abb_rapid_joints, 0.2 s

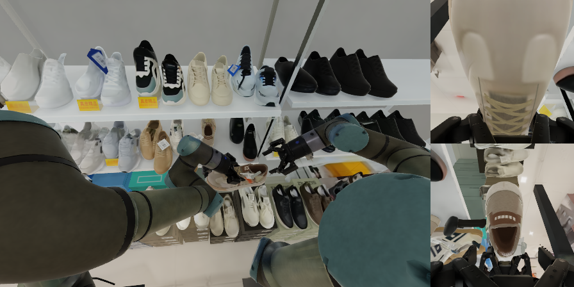R joints 53 -92 116 -85 -56 -135, 424 -265 242, 0 70 -71, -100 0 0, 88. L joints 42 -65 118 -182 -120 32, 422 -167 170, -1 -73 -69, 100 -1 0, 58. Camera 81 6 795, 64 -9 -76, -9 -100 4
T_ROB_R: MoveAbsJ [53.2,-92.1,116.4,-84.6,-55.6,-135.0], vmax, fine, tool0;
T_ROB_R: g_MoveTo 87.6;
T_ROB_L: MoveAbsJ [42.0,-65.0,118.3,-181.7,-120.2,32.4], vmax, fine, tool0;
T_ROB_L: g_MoveTo 58.2;

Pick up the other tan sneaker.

T_ROB_R: MoveAbsJ [54.4,-91.4,118.4,-88.0,-55.0,-133.8], vmax, fine, tool0;
T_ROB_R: g_MoveTo 87.5;
T_ROB_L: g_MoveTo 17.5;
